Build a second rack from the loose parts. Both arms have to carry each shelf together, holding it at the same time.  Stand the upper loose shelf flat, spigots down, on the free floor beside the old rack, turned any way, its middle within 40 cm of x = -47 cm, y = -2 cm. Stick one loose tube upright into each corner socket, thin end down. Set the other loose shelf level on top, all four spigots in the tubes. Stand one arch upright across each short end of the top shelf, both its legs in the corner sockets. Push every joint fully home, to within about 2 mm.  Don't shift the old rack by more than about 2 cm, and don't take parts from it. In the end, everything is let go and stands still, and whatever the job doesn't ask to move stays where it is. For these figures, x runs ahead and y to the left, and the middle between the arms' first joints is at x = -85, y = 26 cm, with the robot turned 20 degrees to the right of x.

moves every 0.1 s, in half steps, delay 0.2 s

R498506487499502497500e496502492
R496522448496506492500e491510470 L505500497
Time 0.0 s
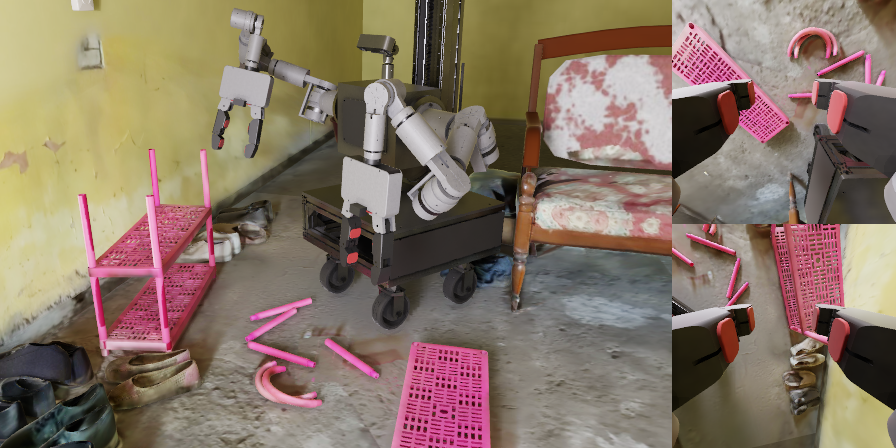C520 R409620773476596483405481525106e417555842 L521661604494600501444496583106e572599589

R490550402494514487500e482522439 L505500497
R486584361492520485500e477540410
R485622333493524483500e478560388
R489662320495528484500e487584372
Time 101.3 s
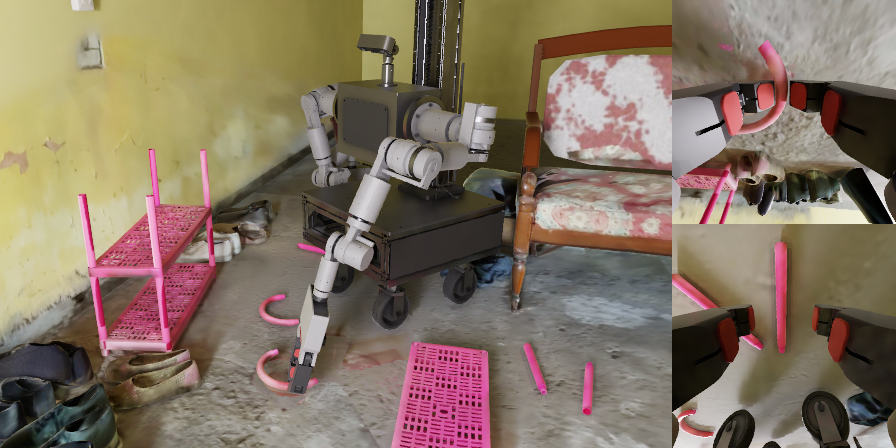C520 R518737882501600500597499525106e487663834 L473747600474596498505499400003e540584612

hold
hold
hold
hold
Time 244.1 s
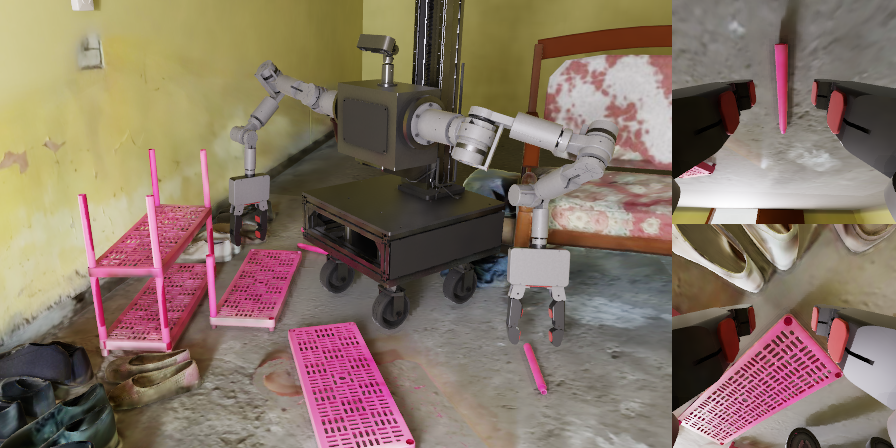C520 R405736849493600501576504565106e441578889 L657743653498596472599498485106e671597630

L499522504e502514513
L494562506e505542531
L489572507499498502500e502548532
L490538505e500528519
L494508500
hold
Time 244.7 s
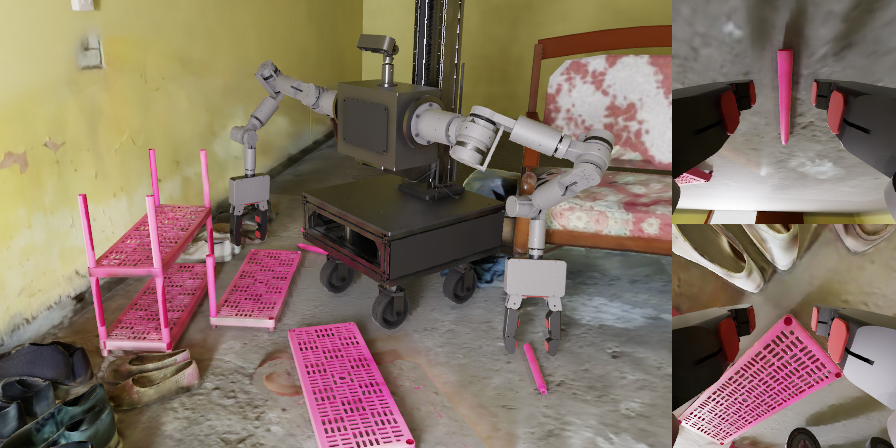C520 R405736849493600501576504565106e441578889 L655753654497596472599499486106e671602634

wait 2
L500502500
L500504500
L500506500
L500504500
L500504500
hold
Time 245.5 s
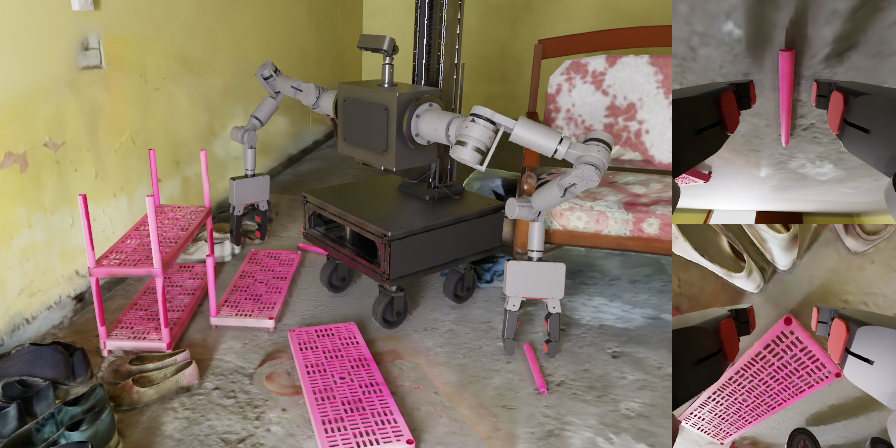C520 R405736849493600501576504565106e441578889 L655754654497596472599499487106e671603635

L500504500e505496510
Le506496513
L502502501
L499504502
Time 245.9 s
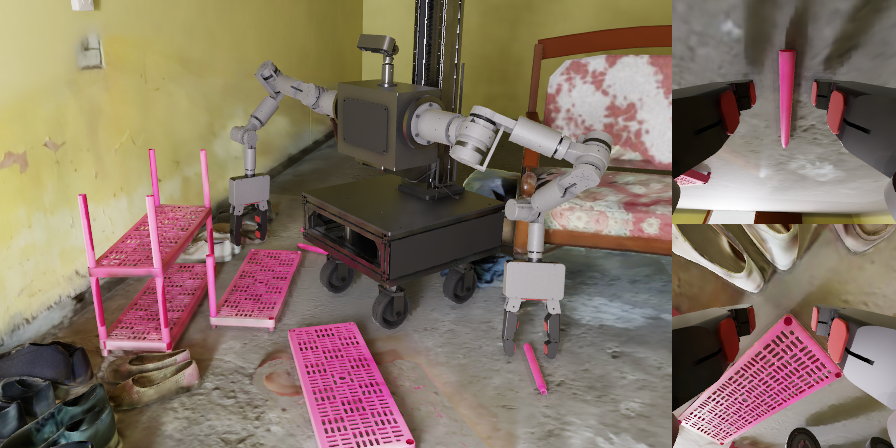C520 R405736849493600501576504565106e441578889 L655755654497596472599499487106e671603636

L500504500
L500504500
hold
L498504499
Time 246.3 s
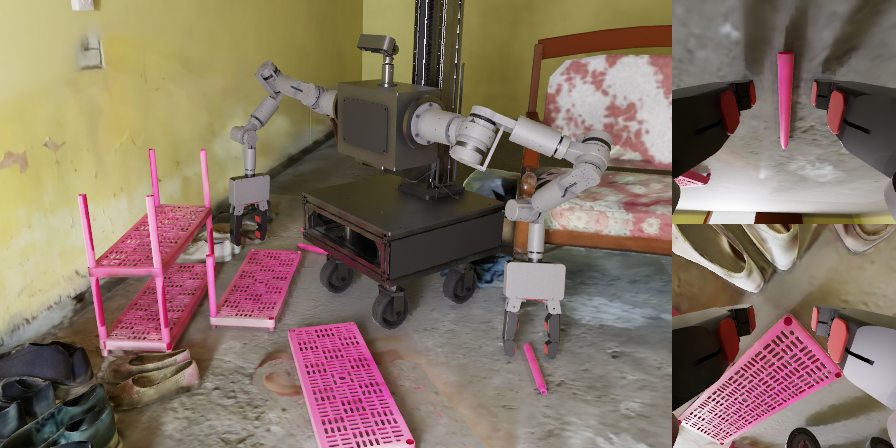C520 R405736849493600501576504565106e441578889 L656755655497596472599499487106e672603636

L500504500
L500504500
L500500500
L500500500
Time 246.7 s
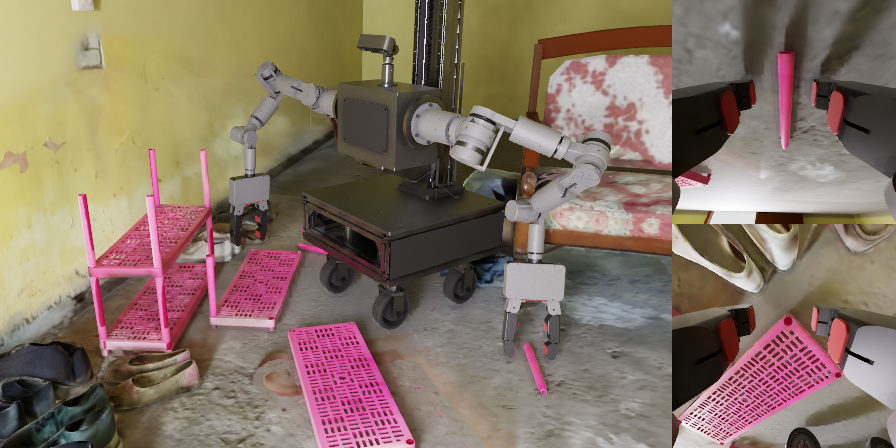C520 R405736849493600501576504565106e441578889 L656756655497596472599499486106e672603637

L501500498
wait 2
L500498500500500500481
L500498500500500500481
L500502500500500500485
L500504500500500500478
L500506500500500500476
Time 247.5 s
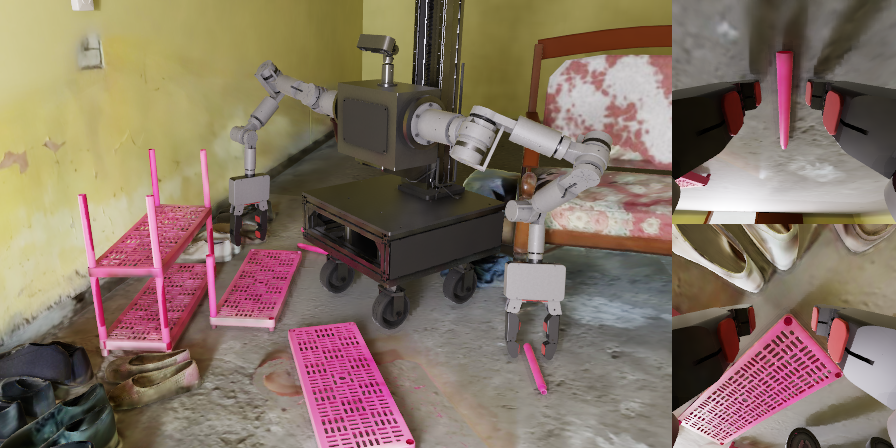C520 R405736849493600501576504565106e441578889 L656756654498596472599499486079e672603637

L500506500
L498506499500500500489
L498504499500500500479
L498506499e505498512
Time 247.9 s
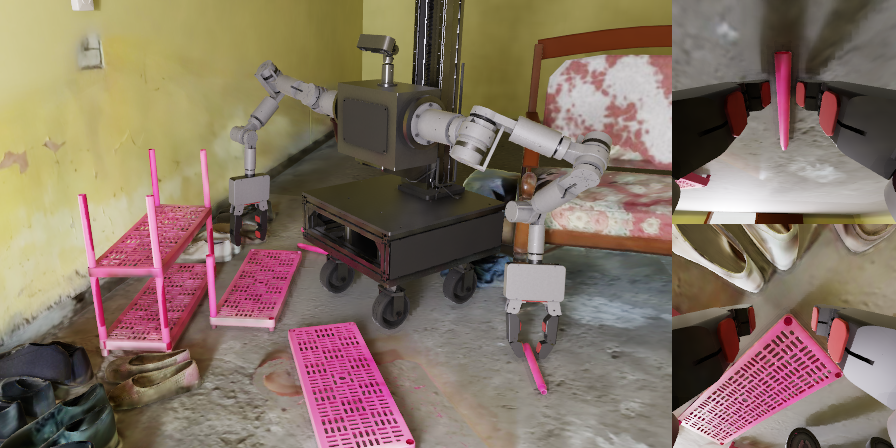C520 R405736849493600501576504565106e441578889 L656757655497596472599499486034e672603637

L502506501500500500484e506498515
L501506498500500500477
L500500500500500500504
L500500500
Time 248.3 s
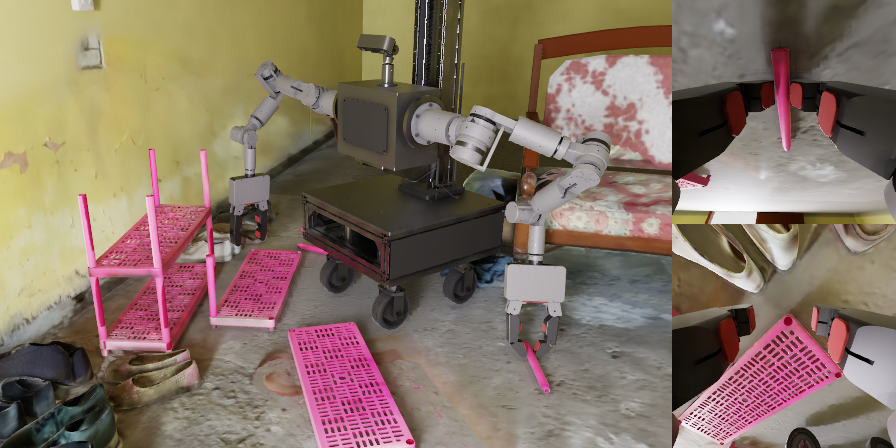C520 R405736849493600501576504565106e441578889 L656757654497596472599499486010e672603637

L504502499500500500505
hold
L502498501501500498496
L500494500
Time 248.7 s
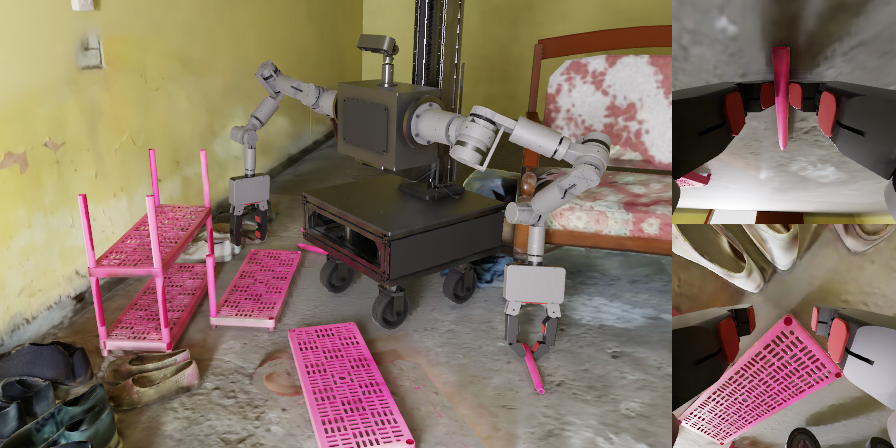C520 R405736849493600501576504565106e441578889 L655758653497596472599499486009e672604637

L500496500
hold
hold
hold
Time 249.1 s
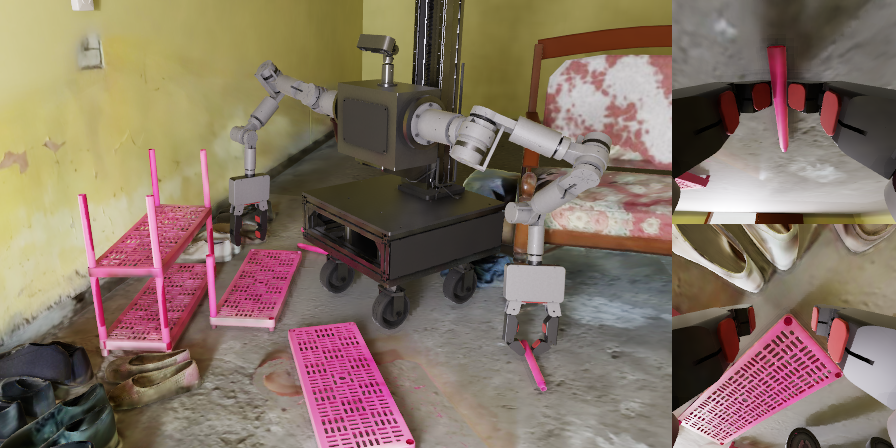C520 R405736849493600501576504565106e441578889 L656757654498596472599498486003e672603637

L500470500
L500440500
L504428499
L503428499
L503458499
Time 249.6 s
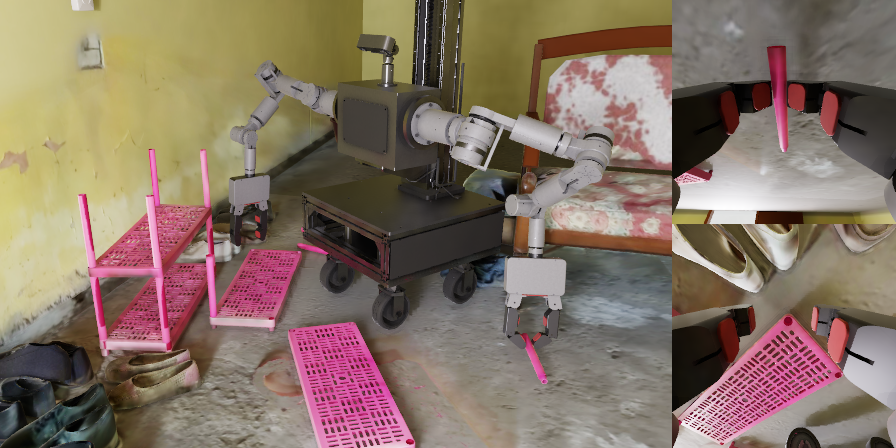C520 R405736849493600501576504565106e441578889 L656749654498596472599498486003e672599634

L502488501
hold
hold
L461508477498508508498e496506492
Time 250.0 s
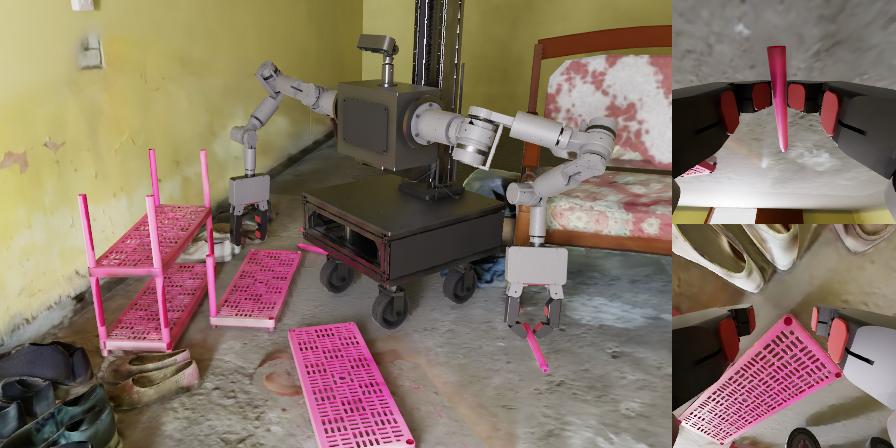C520 R405736849493600501576504565106e441578889 L656742654498596472599498486003e671595631

L359520422488532523498e485516474
L241514365476560541498e471528453
L315502404482542530498e478518465
L296476404476548530498e475514460
L230448387463568536498e463514446
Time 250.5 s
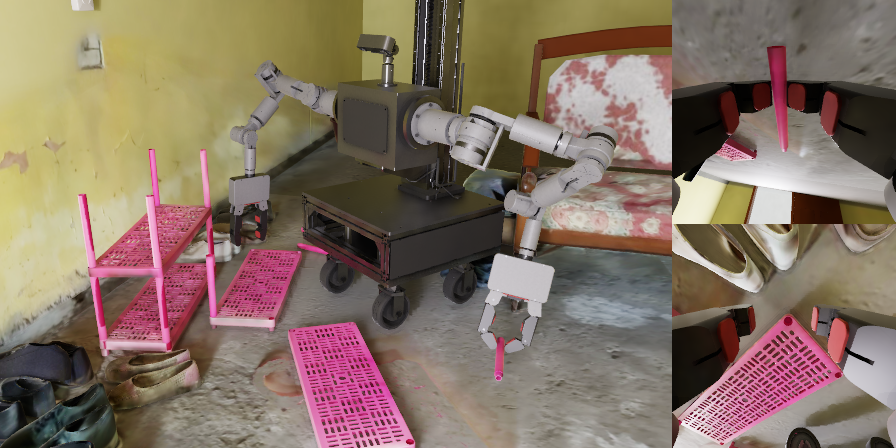C520 R405736849493600501576504565106e441578889 L623744636473590466591513461003e668598626

L308454416472546527498e474508462
L359450441477536520498e480500470
L384456462479532514498e483498475
L433470472487518508498e490500486
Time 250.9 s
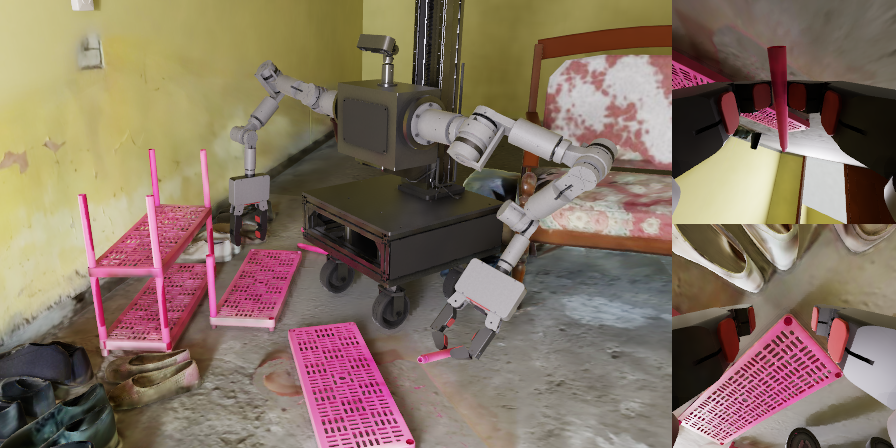C520 R405736849493600501576504565106e441578889 L583736619444575465568518429003e663600618

L485494495
L503502503
hold
hold
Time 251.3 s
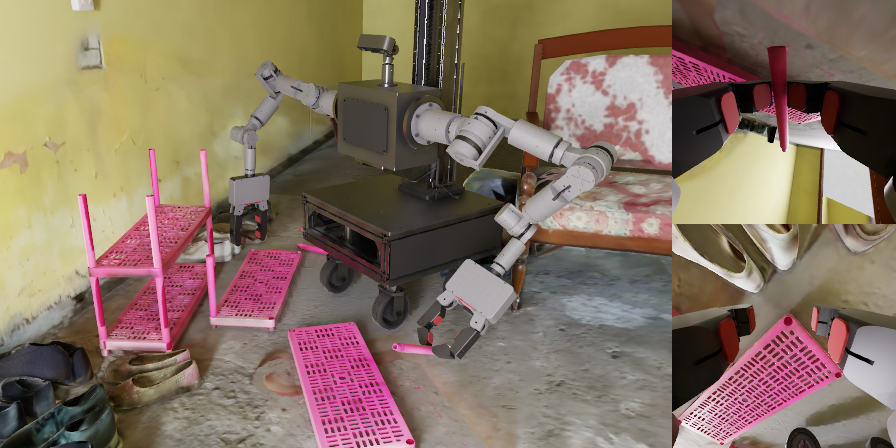C520 R405736849493600501576504565106e441578889 L571731615436570467559516421003e661599615

L494500500497502501498e501506503
L477498499491508503498e500514506
L454492500484516505498e499524508
L427486499476526509498e495534509
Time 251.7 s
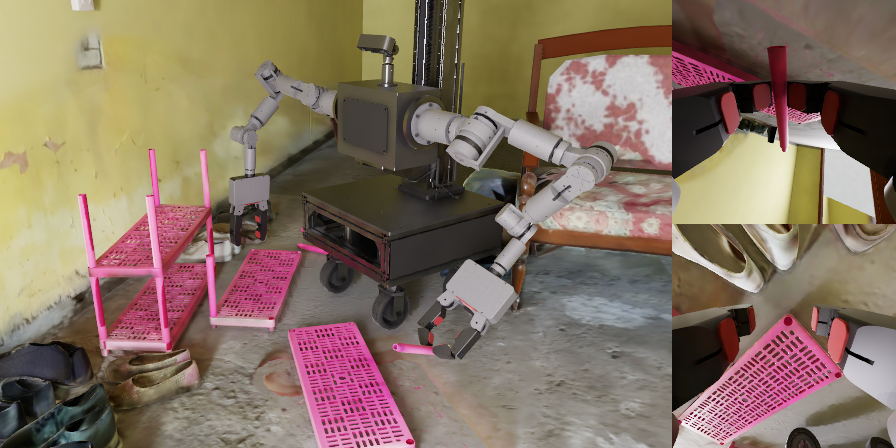C520 R405736849493600501576504565106e441578889 L570731615436569467558515420003e661600616

L402480504467534512498e491546510
L380472513460542514498e484558511
L362462524452546518498e477564512
L347454536443550519498e465574510
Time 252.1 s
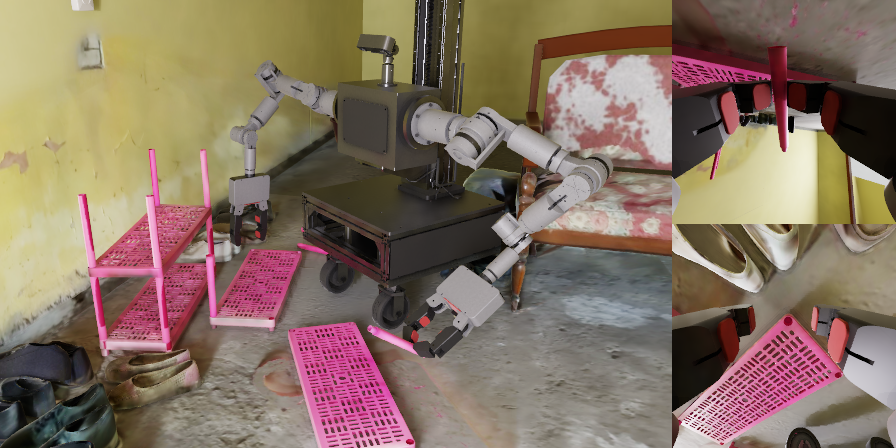C520 R405736849493600501576504565106e441578889 L554728616425558468539500408003e659609618

L331442554434556523498e452580505
L323428571426558526498e439582501
L323420592419560530498e423580496
L325412611411560534498e410576494
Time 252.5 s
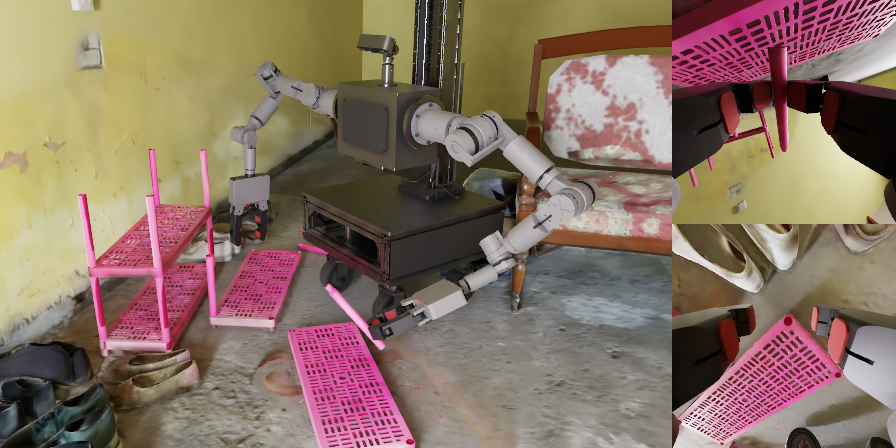C520 R405736849493600501576504565106e441578889 L522718625408534480505461408003e651623619

L332408628405558539498e396568489
L348410642402558544498e383558485
L368420648398556547498e374542480
L388432651395554550498e369526476
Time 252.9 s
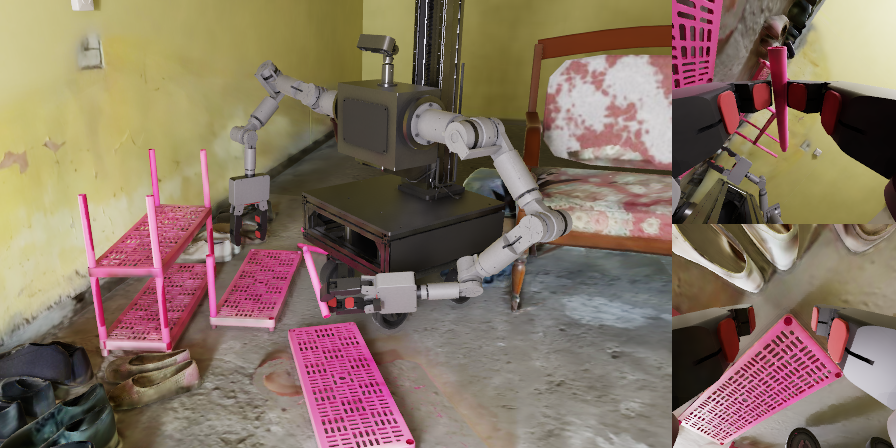C520 R405736849493600501576504565106e441578889 L487701649401506510490412454003e632638617

L408446647394552554498e369510476
L425466633395550556498e368496478
L440486613400548556498e372482479
L452504589404544555498e382470482
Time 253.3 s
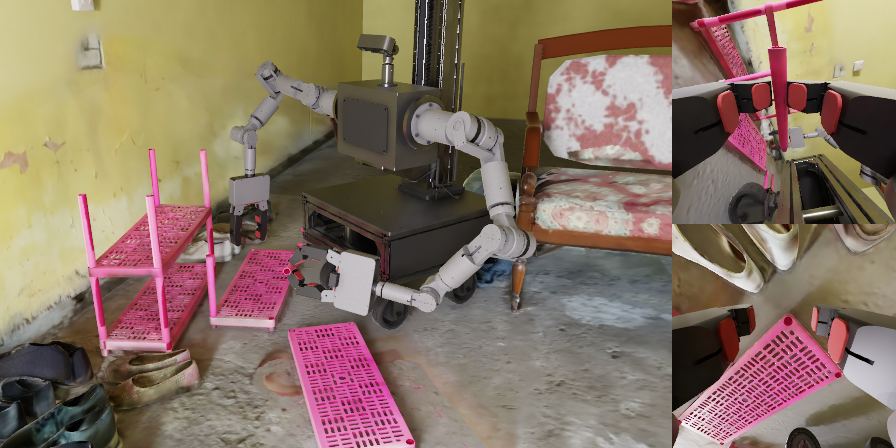C520 R405736849493600501576504565106e441578889 L465689680413494549522406527003e606643613

L460518565409540552498e391462486
L465526543419538549498e403458489
L467530519427534543498e413456495
L471528505437528538498e432458495
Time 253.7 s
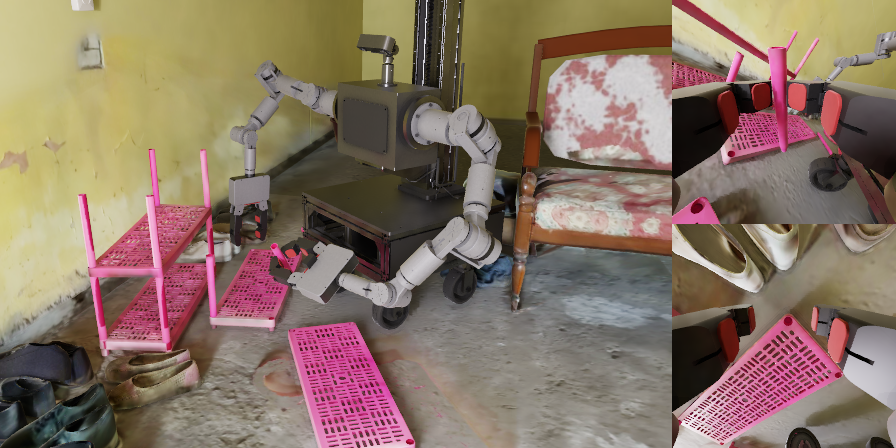C520 R405736849493600501576504565106e441578889 L456691697433507574565457563003e582637610

L475522494450522530498e446464497
L480518491465516522498e460474502
L488510492479510512498e476484503
L496504499492504504498e491494501
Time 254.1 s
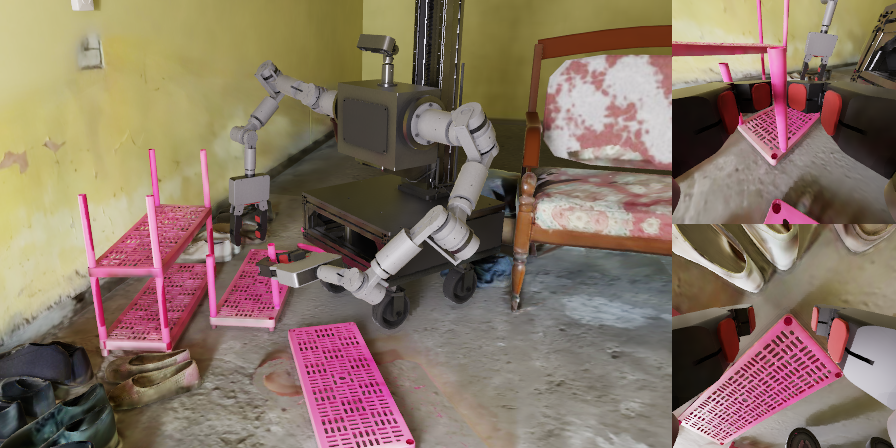C520 R405736849493600501576504565106e441578889 L450697698444524579582502557003e569630609

hold
hold
hold
hold
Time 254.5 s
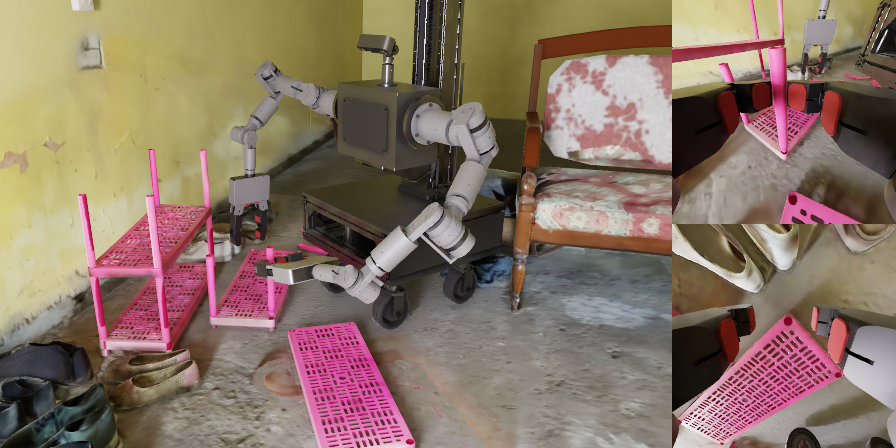C520 R405736849493600501576504565106e441578889 L449699697445527579583509555003e567628609

L497502501
L497504501
L499504504
L499504502
L499502502
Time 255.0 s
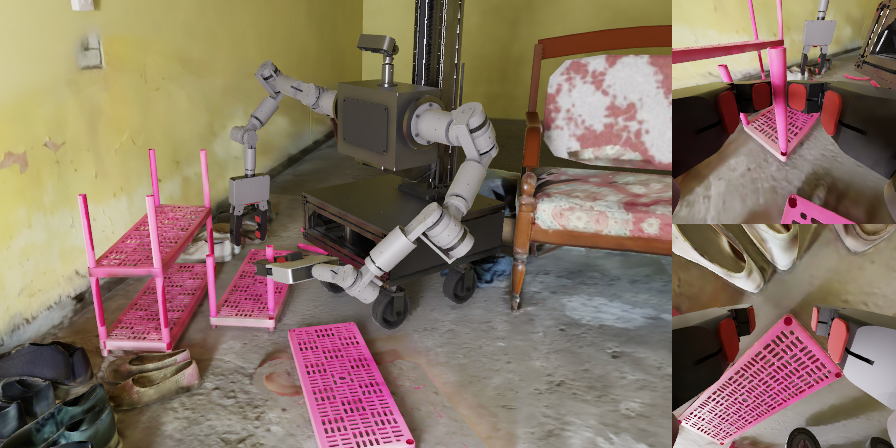C520 R405736849493600501576504565106e441578889 L449698698446527580584509554003e566628610

L499504504
L497504503
L499504502
L499504502
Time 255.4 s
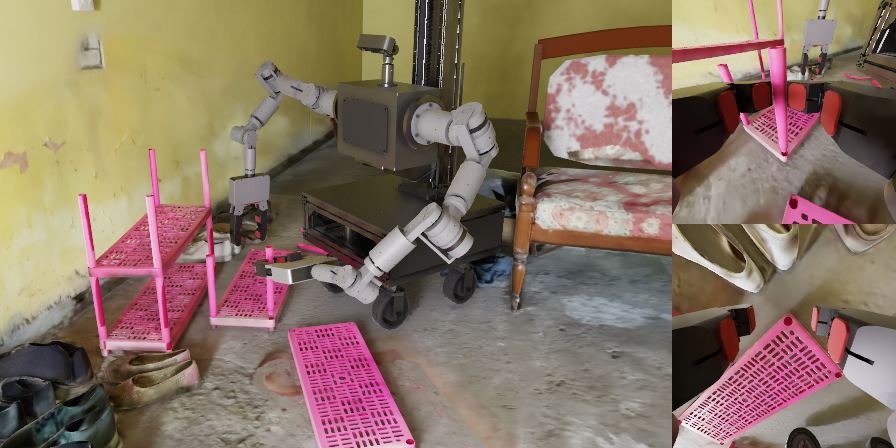C520 R405736849493600501576504565106e441578889 L449699698446527579584509554003e566629610

L499504504
L499504504
L499504502
hold
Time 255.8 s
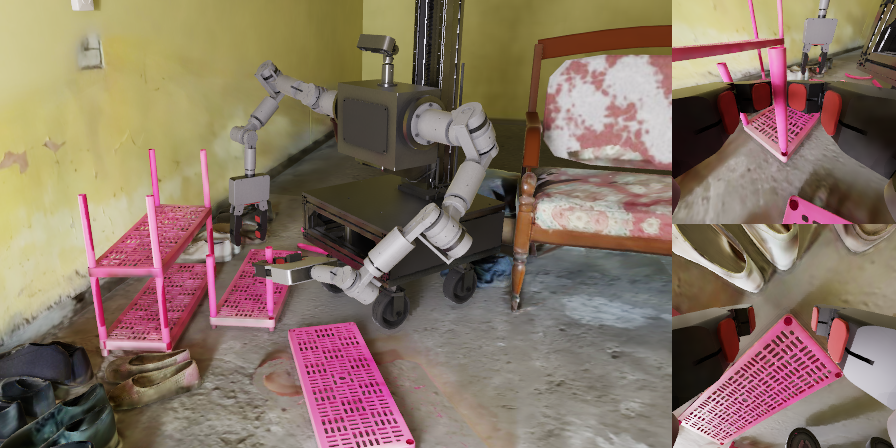C520 R405736849493600501576504565106e441578889 L448700699446527579584509554003e565629611

hold
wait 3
L500502500
L501504498
L501504496
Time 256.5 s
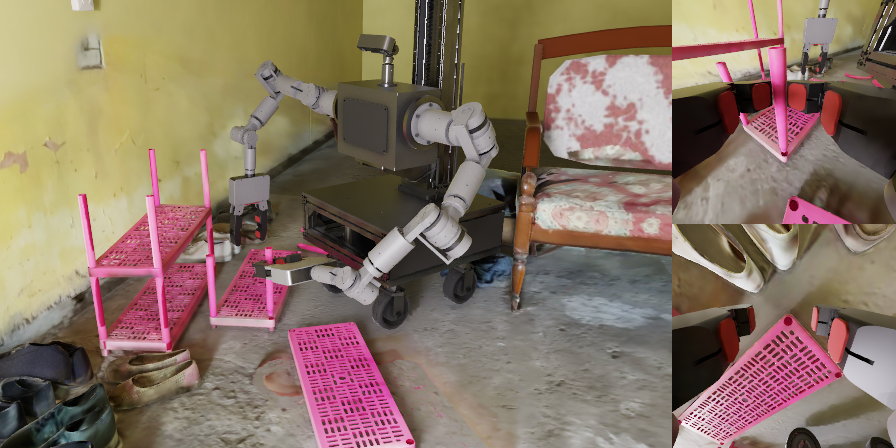C520 R405736849493600501576504565106e441578889 L448700699446527579584509554003e565630611

L501502496
L501502498
L500504500
L500506500
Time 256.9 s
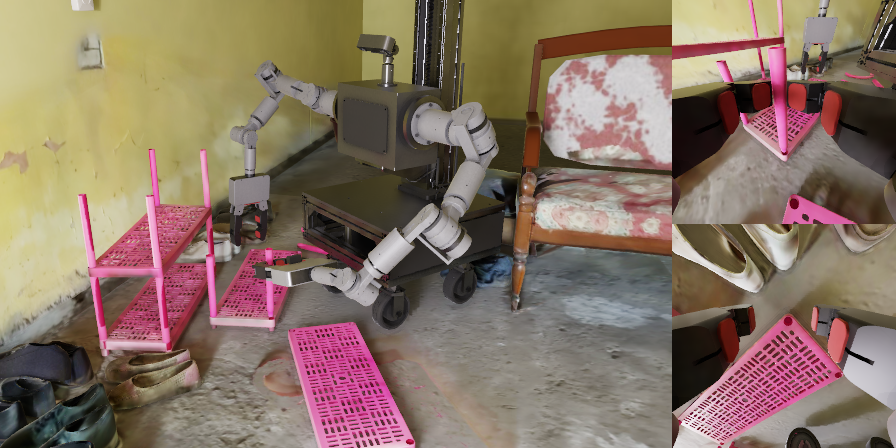C520 R405736849493600501576504565106e441578889 L448701698446527579584509554003e565630612

L500504500
L502504501
L501504503
L500506500
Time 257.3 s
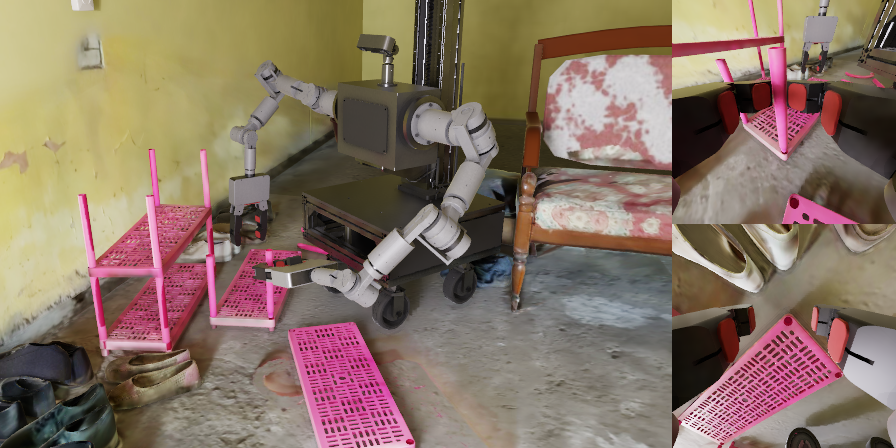C520 R405736849493600501576504565106e441578889 L448702698446527579584509554003e564630613

L500504500
L500504500
L500504500
L500506500
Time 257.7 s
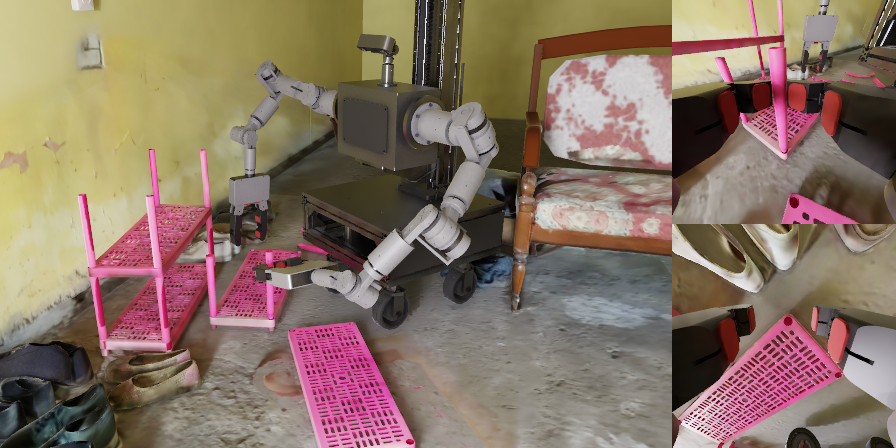C520 R405736849493600501576504565106e441578889 L448703698446527579584509554003e564631613

L500504500
L500504500
L500504500
L500506500
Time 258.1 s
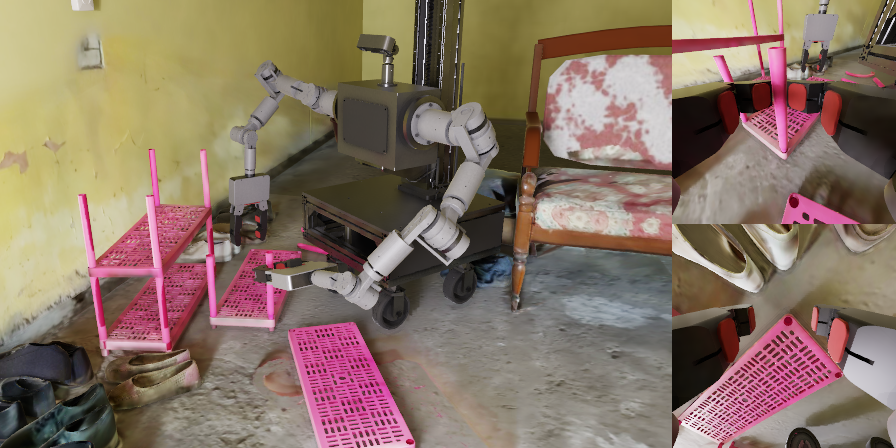C520 R405736849493600501576504565106e441578889 L448704698446527579584509554003e564632614

L499506502
hold
hold
L500502500
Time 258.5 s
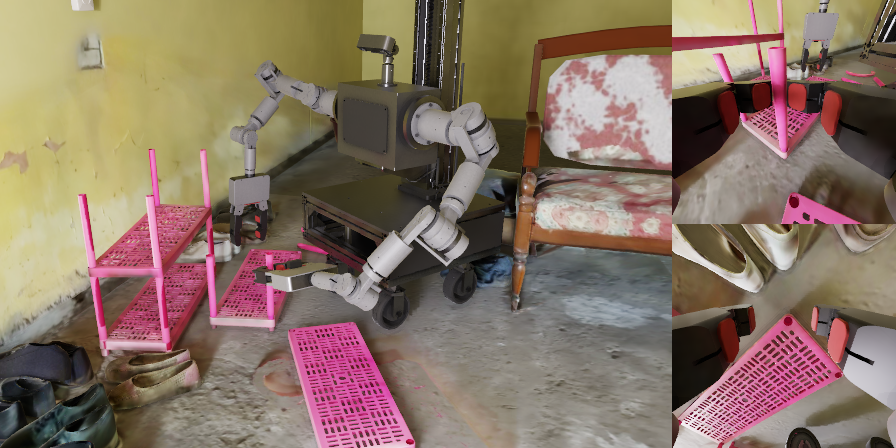C520 R405736849493600501576504565106e441578889 L448705698446527579584509554003e563632615

L500506500
L500506500
L500504500
L500504500
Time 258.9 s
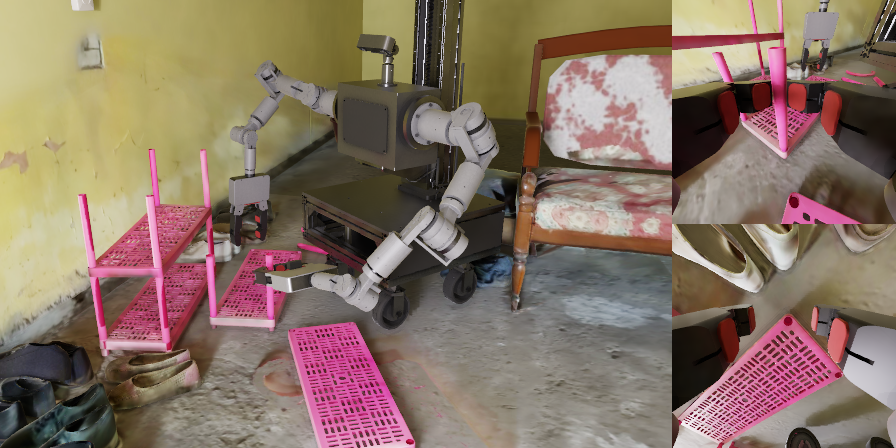C520 R405736849493600501576504565106e441578889 L448706698446527579584509554003e563633616

L500504500
L500504500
L500504500
L500506500
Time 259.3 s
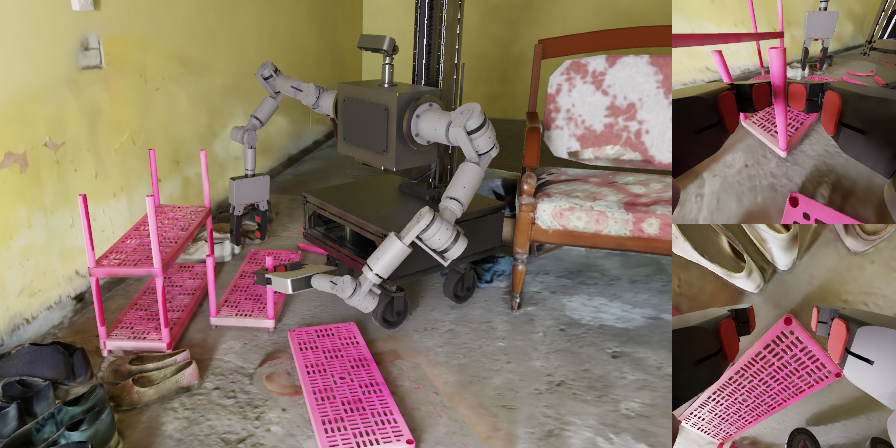C520 R405736849493600501576504565106e441578889 L448706698446527579584509554003e563634617

L500504500
L500504500
L500504500
L500506500
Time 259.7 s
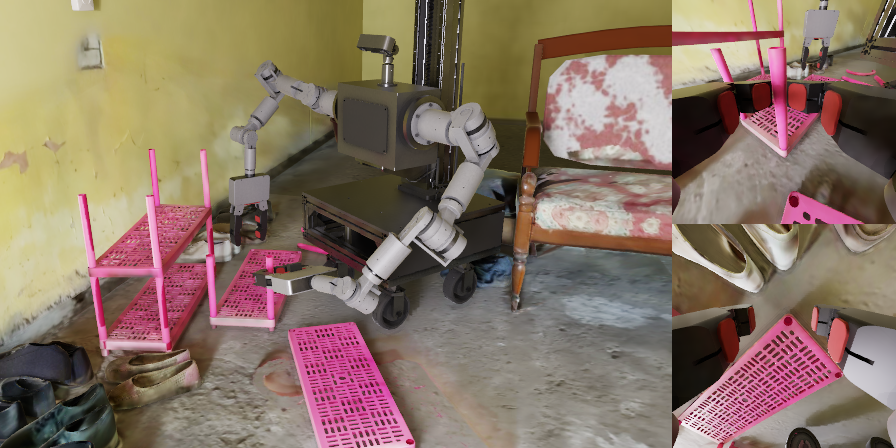C520 R405736849493600501576504565106e441578889 L448707698446527579584509554003e562634618

L500506500
L500504500
L500504500
L500504500
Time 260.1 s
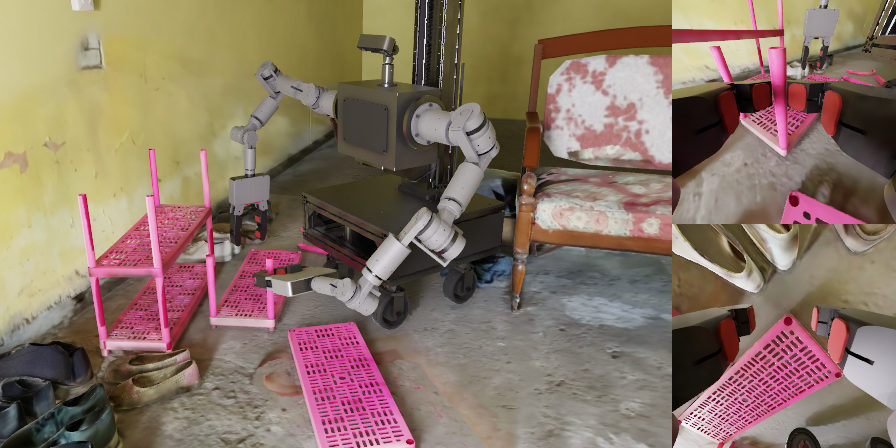C520 R405736849493600501576504565106e441578889 L448708698446527579584509554003e562635620

L500504500
L499506502
L500504500
L500500500
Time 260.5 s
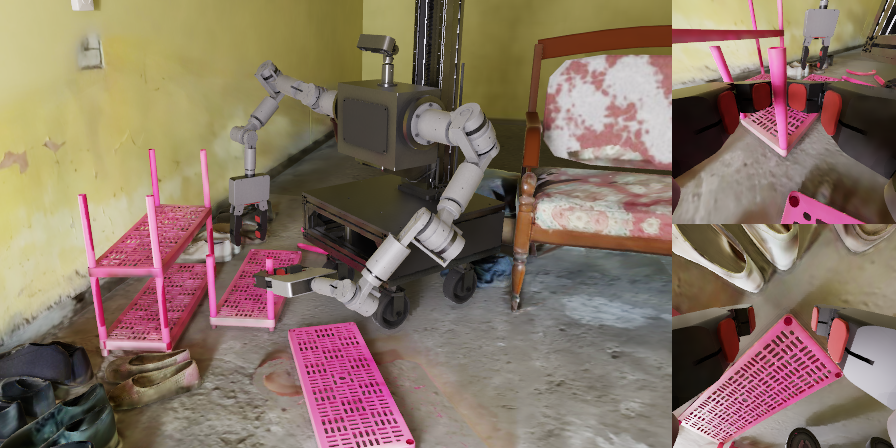C520 R405736849493600501576504565106e441578889 L448709698445526580583509554003e561636621

hold
hold
hold
L500502500500500500540
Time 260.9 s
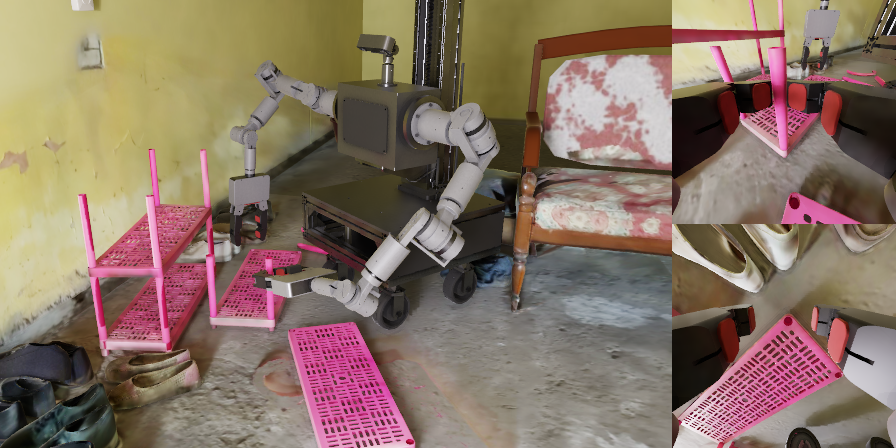C520 R405736849493600501576504565106e441578889 L448709698445526580583509555003e561636621

L501500498500500500540
L500498500500500500540
L500498500500500500540
L500498500500500500540
L500496500500500500527
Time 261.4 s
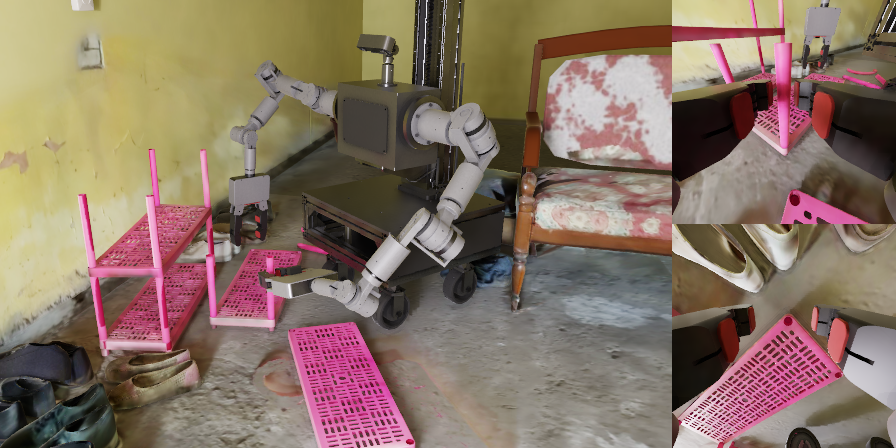C520 R405736849493600501576504565106e441578889 L448710698445527579583509555070e561636621

L501498498500500500512
L499498497
L504478493
L511458487
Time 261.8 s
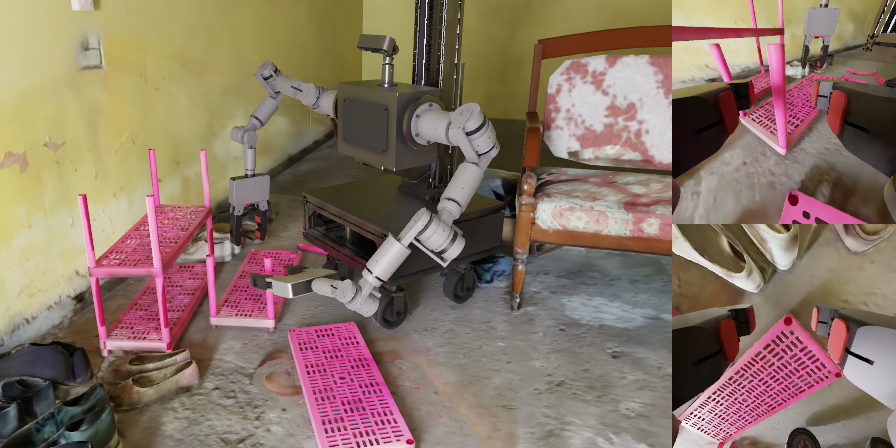C520 R405736849493600501576504565106e441578889 L449710698445527579583508555106e562635620

L509446478
L510446476
L505468485
L500492494
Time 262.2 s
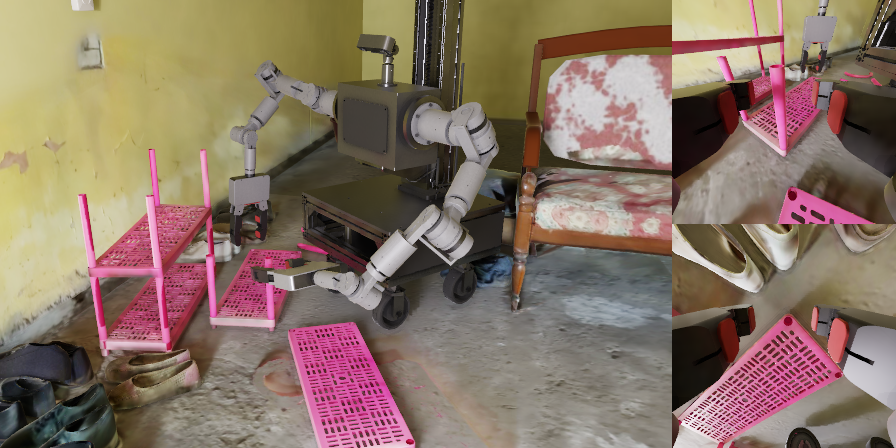C520 R405736849493600501576504565106e441578889 L451701695446527580583508554106e566630611

hold
hold
hold
hold
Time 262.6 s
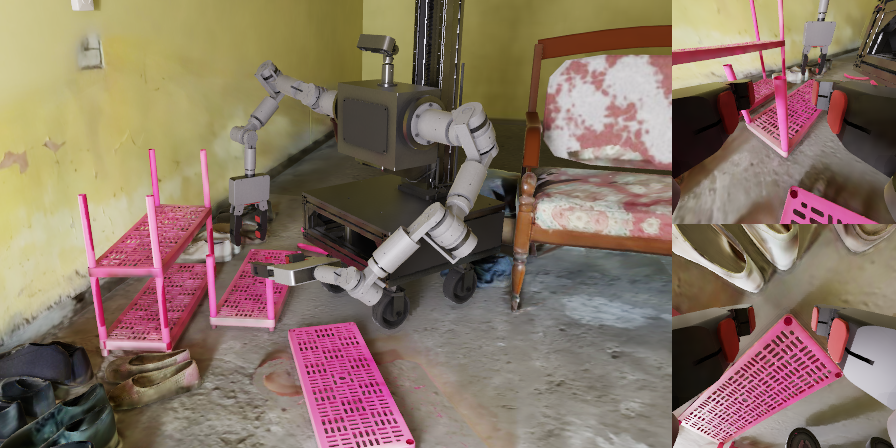C520 R405736849493600501576504565106e441578889 L451698694445526579583509554106e568628608

R501500503e502498501
R510500508501498498500e504496501
R523502512500496494500e507494504
R537504521499494491500e511490506
R546504526499494491500e515486507
R553502530499494489500e516486509
